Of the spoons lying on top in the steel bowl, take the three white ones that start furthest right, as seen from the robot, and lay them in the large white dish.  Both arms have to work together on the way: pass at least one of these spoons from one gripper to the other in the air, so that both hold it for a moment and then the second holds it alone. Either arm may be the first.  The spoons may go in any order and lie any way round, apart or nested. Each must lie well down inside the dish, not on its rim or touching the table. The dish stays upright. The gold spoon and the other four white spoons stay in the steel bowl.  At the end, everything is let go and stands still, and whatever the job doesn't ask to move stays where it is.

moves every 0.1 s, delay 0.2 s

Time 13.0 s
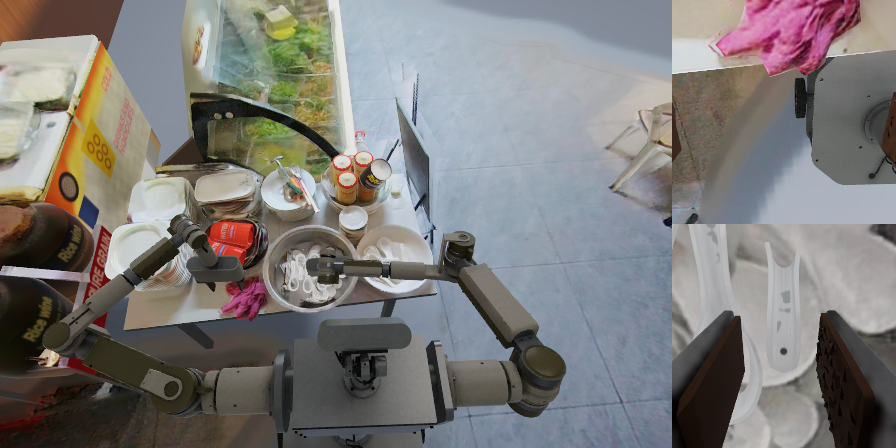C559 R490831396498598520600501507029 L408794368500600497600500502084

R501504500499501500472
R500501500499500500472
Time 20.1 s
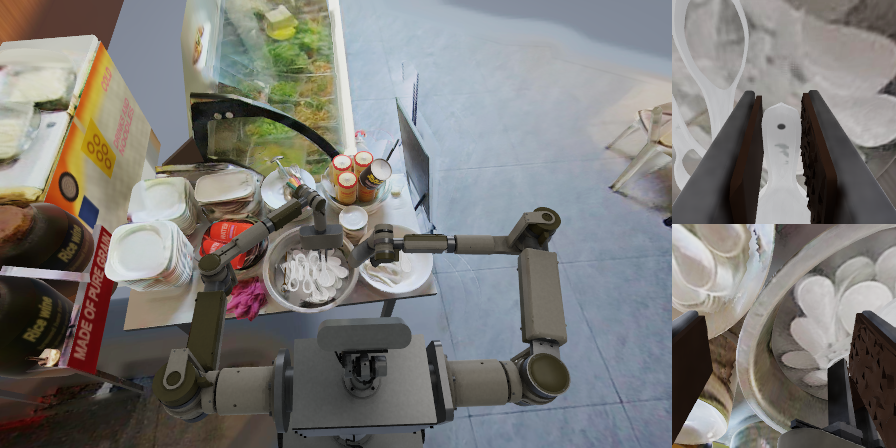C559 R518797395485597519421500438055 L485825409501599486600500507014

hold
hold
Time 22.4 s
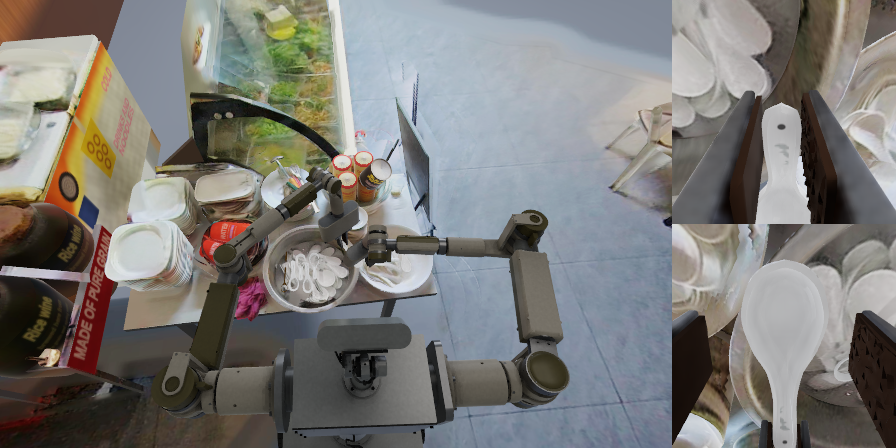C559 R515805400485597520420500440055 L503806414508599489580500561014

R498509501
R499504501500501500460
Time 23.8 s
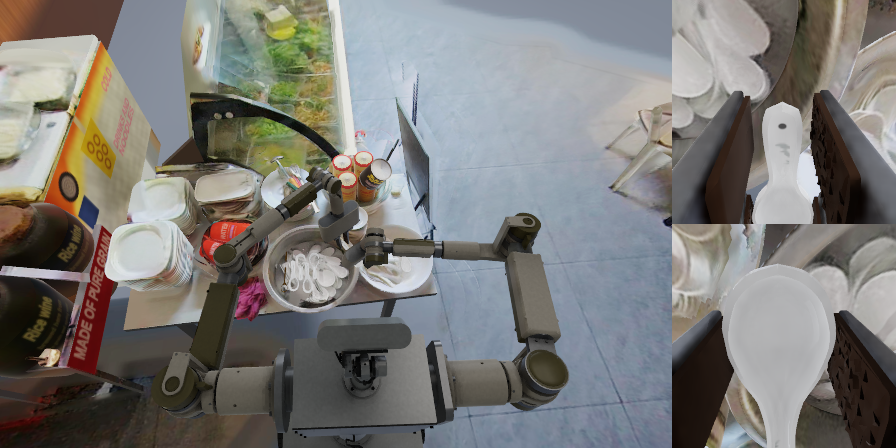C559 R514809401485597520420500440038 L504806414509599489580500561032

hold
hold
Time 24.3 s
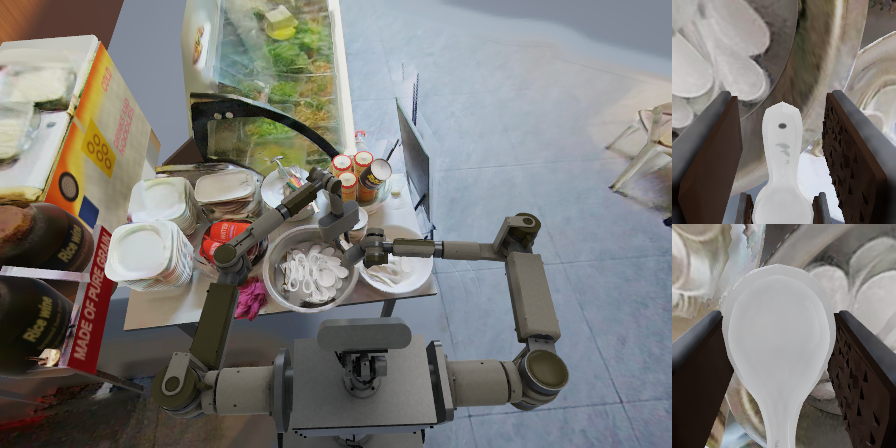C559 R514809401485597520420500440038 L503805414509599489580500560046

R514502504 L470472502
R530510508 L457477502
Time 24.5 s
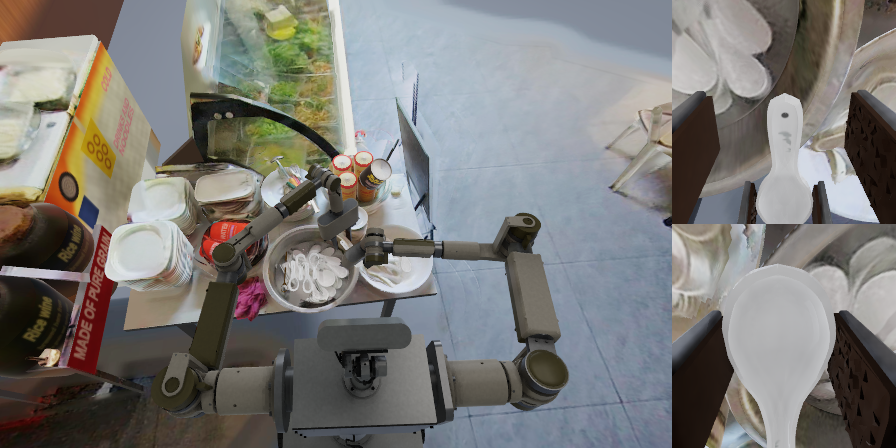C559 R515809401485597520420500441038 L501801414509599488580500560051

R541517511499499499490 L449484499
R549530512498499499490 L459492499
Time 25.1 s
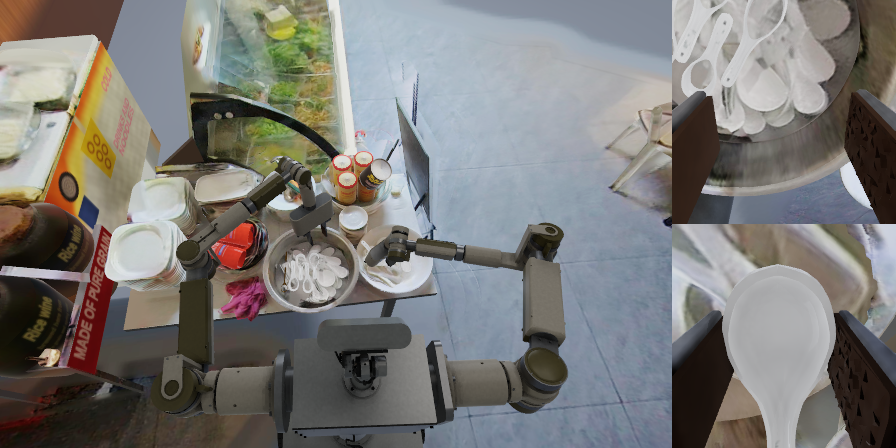C559 R539826408486597519422500438038 L480793414509599489579500561051

R511533501
R504523500
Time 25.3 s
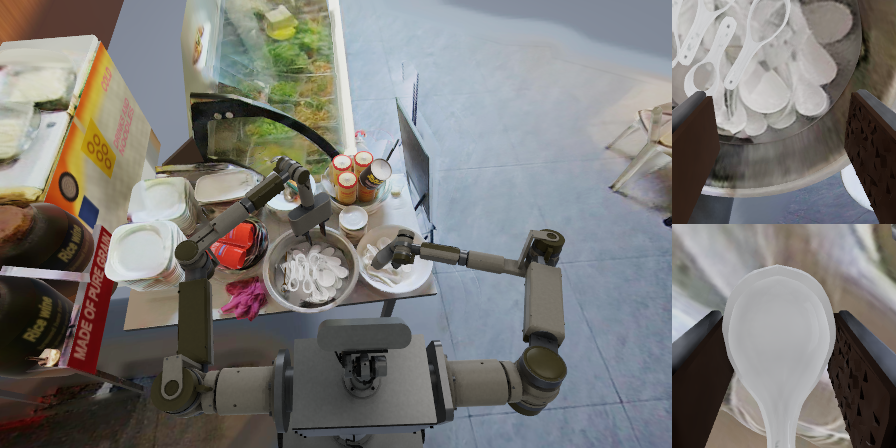C559 R543835409486598517422500438038 L480793414509599489579500561051

R502517499
R501511500
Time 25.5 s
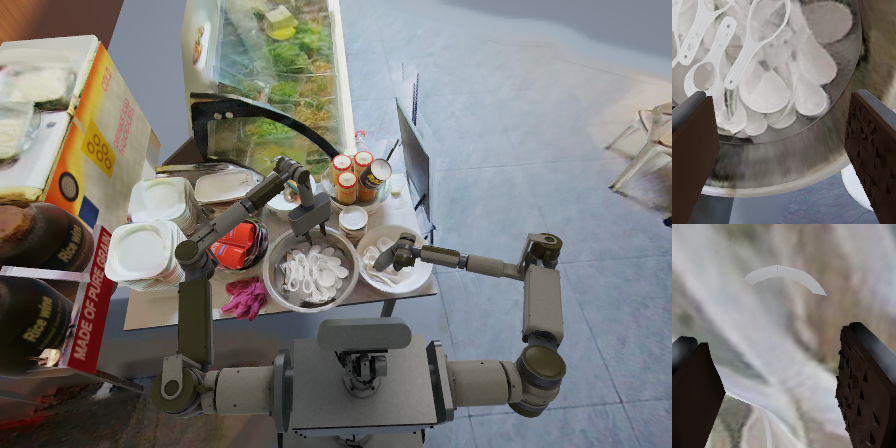C559 R544840409486598517421500438038 L480793414509599489579500561051

R501508499
R500504499500500500514
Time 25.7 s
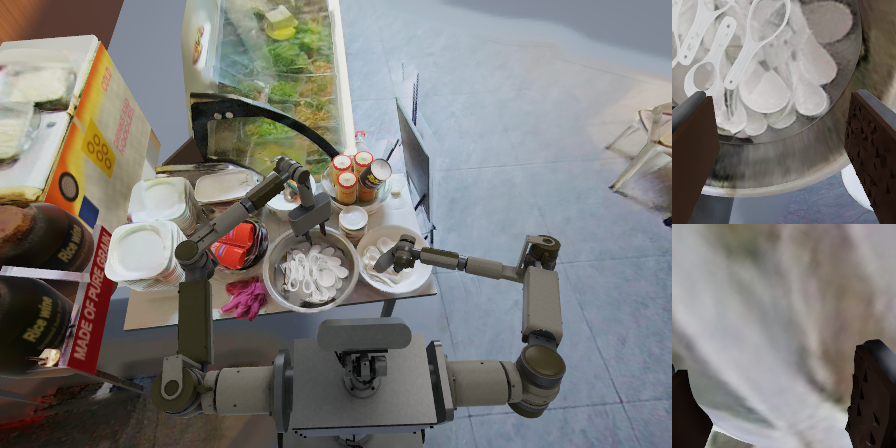C559 R544842409486598517421500438038 L480793413509599489579500561051

R500501500500500500510
R500500500500500500506
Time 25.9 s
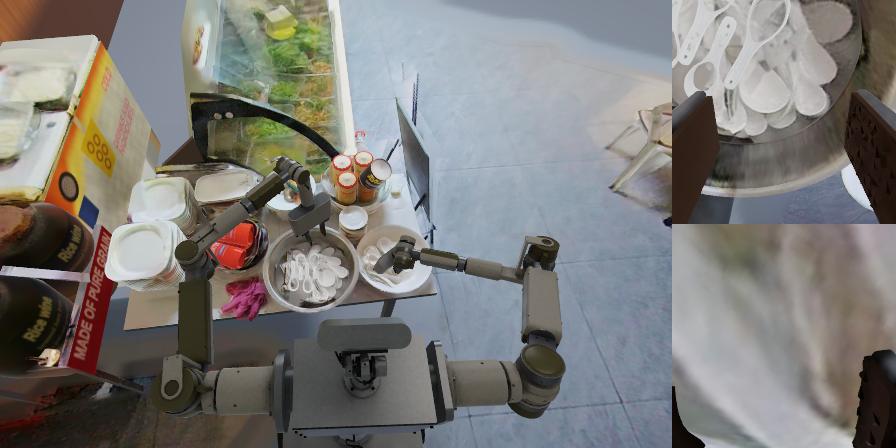C559 R544843409486598517421500438040 L480793413509599489579500561051

hold
hold
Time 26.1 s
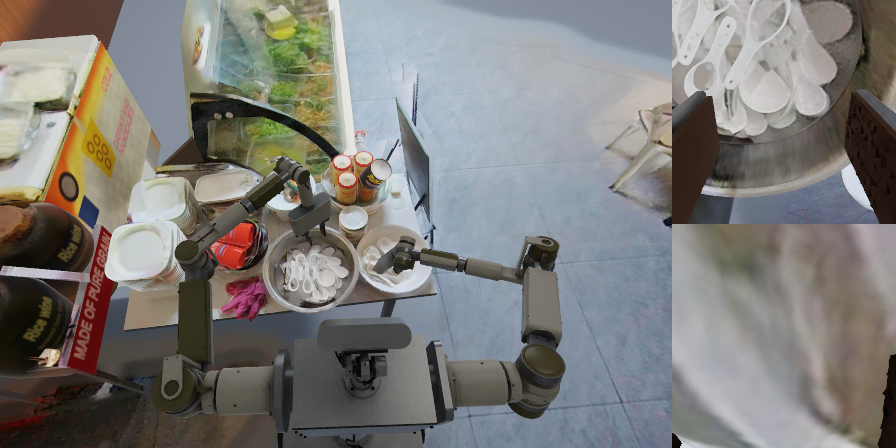C559 R545843409486598517421500438049 L480793413509599489579500561051

hold
hold
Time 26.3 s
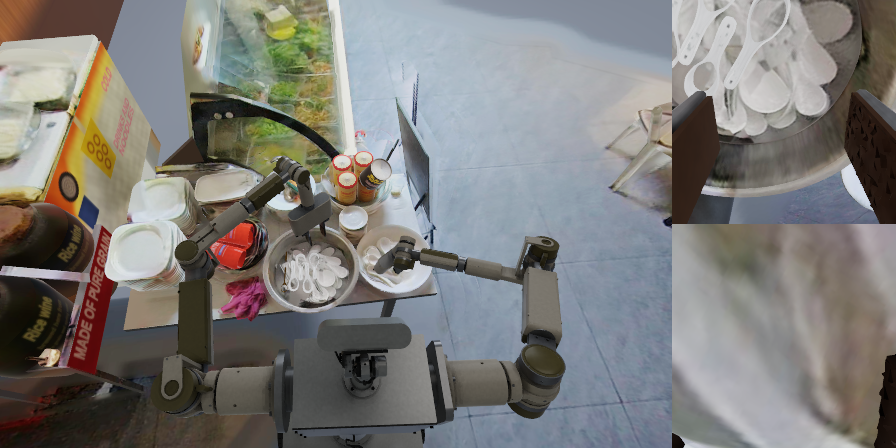C559 R545843409486598517421500438048 L480793413509599489579500561051

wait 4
R500494500
R500489500
R503477500
R505467498
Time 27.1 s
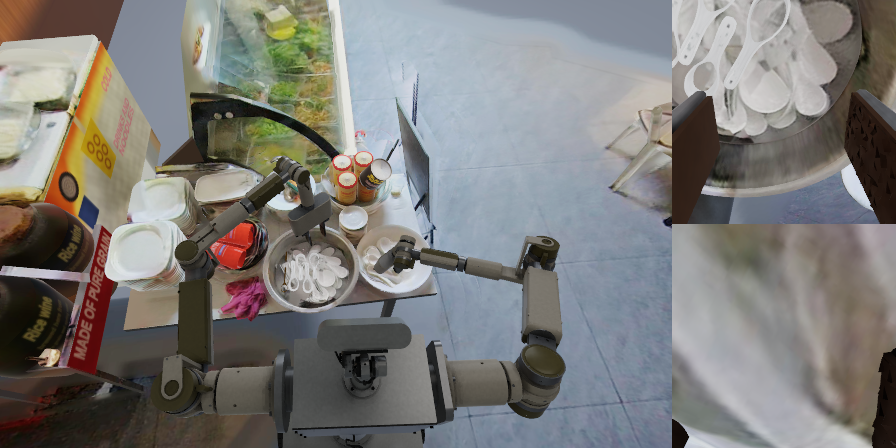C559 R544841410486598517422500438048 L480793413509599489579500561051

R514455496
R521447493
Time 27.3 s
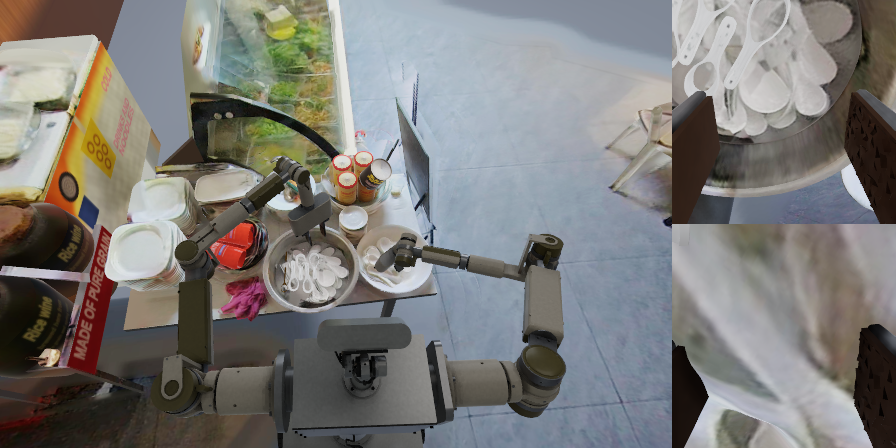C559 R546835409486598517422500438048 L480793413509599489579500561051

R526452492
R527461491
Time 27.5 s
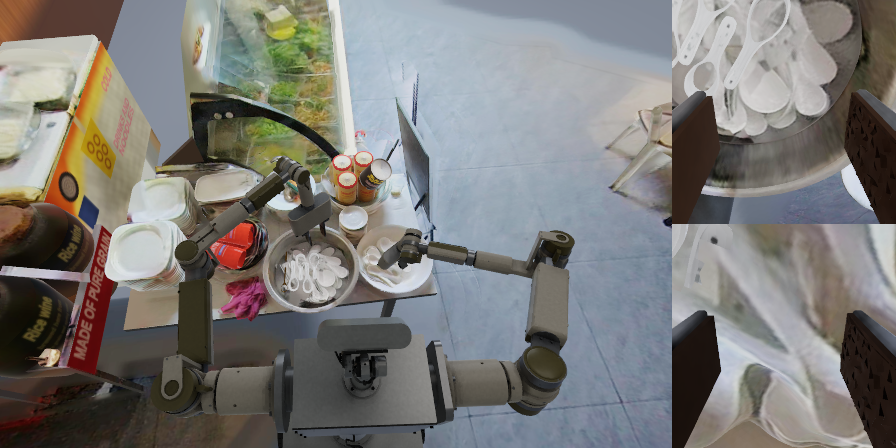C559 R550824407486598517422500438048 L480793413509599489579500561051

R520475493
R513485497
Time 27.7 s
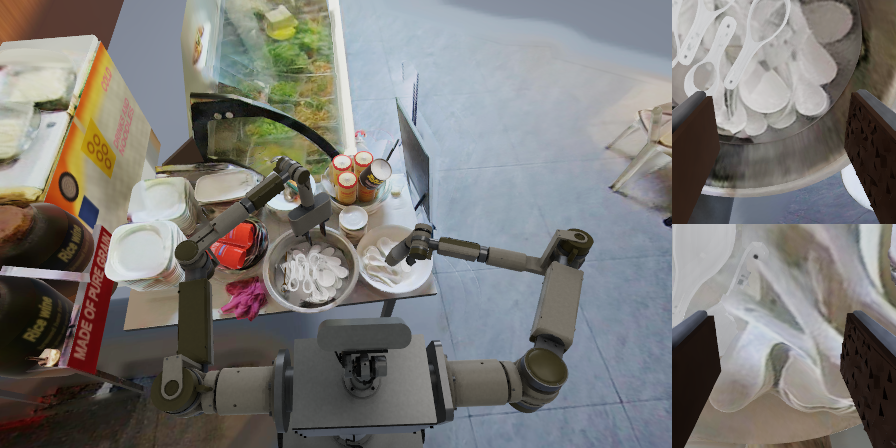C559 R556815405486598517421500438048 L480793413509599489579500561051

R506494499
R502498500
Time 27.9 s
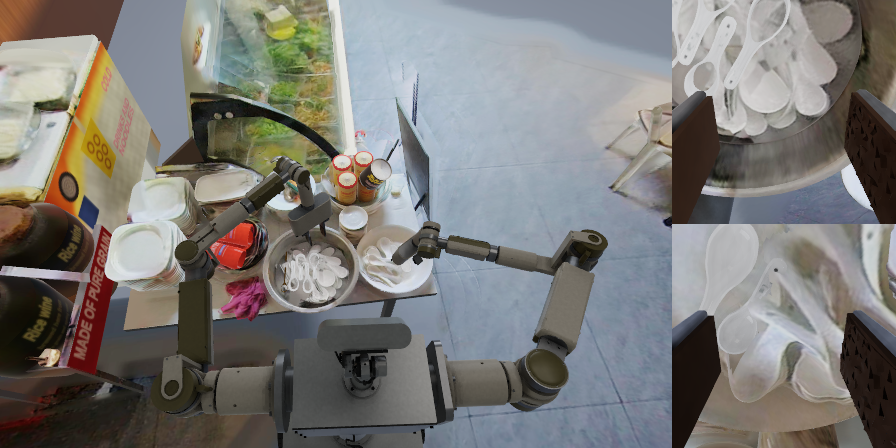C559 R558813404486598517421500438048 L480793413509599489579500561051

hold
hold
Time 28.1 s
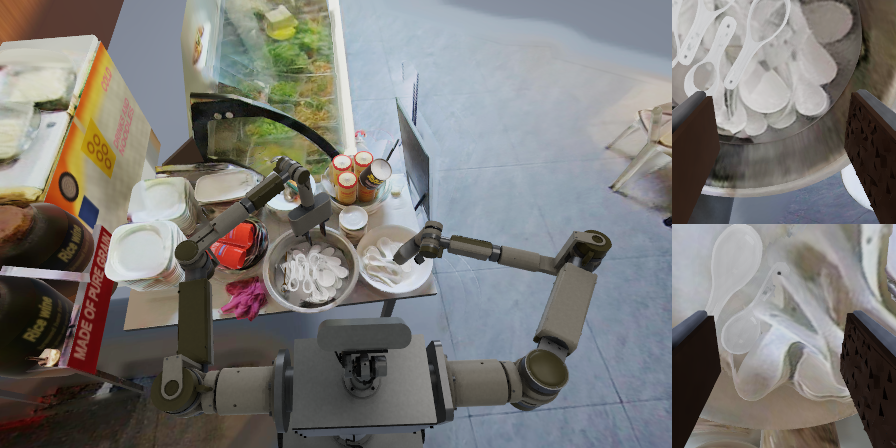C559 R558812404486598517421500438048 L480793413509599489579500561051

hold
hold
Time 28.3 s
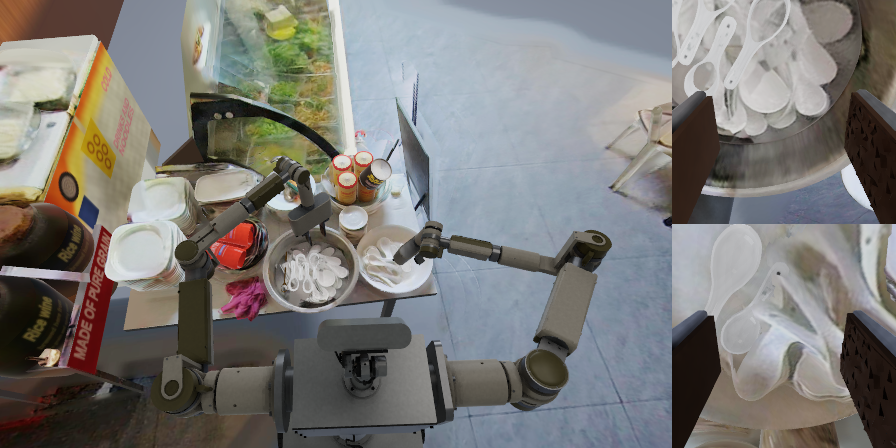C559 R558812404486598517421500438048 L480793413509599489579500561051

hold
hold
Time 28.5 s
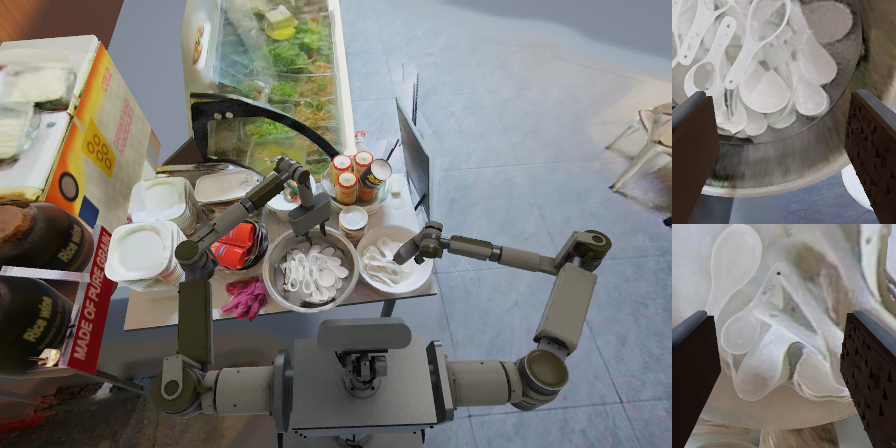C559 R558812404486598517421500438048 L480793413509599489579500561051

hold
hold
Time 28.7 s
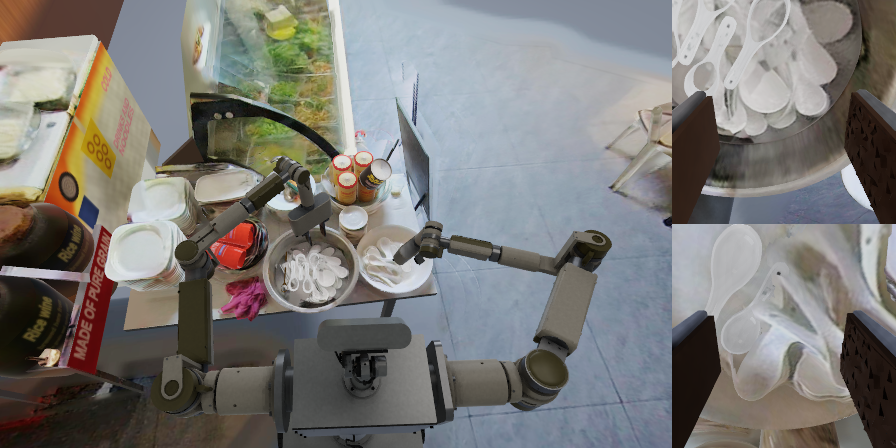C559 R558812404486598517421500438048 L480793413509599489579500561051

hold
hold
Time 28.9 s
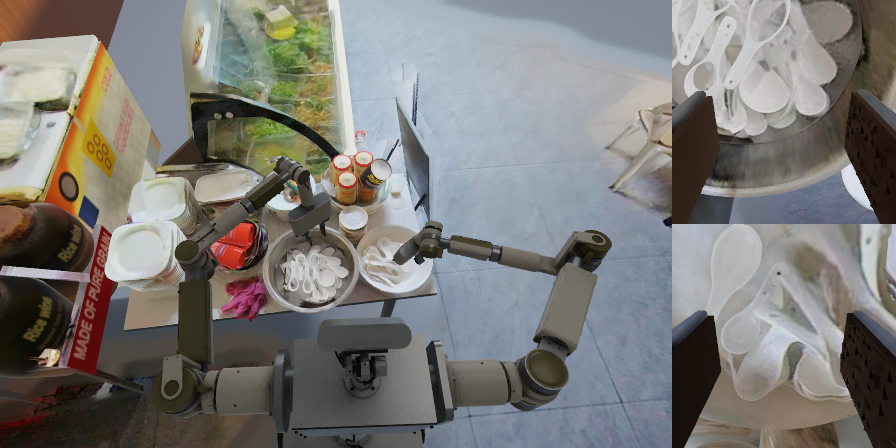C559 R558812404486598517421500438048 L480793413509599489579500561051

hold
hold
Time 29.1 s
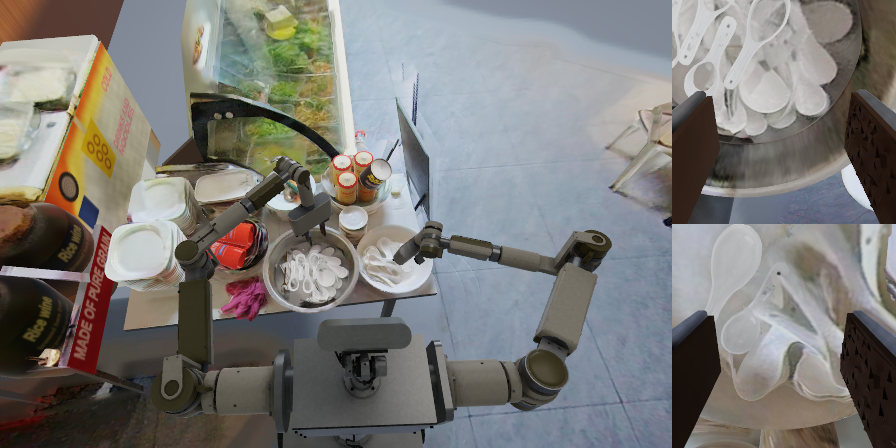C559 R558812404486598517421500438048 L480793413509599489579500561051

done
